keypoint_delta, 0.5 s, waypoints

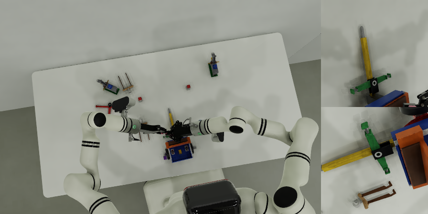R 24 1233 90, -72 69 -8, -11 -23 -97, 4. L -9 1205 96, 69 72 -7, 72 -69 9, 25. Camera 1385, -1 99 16, 100 1 0

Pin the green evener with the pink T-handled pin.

R500500500500499495501501504 L509510499496503500503496501
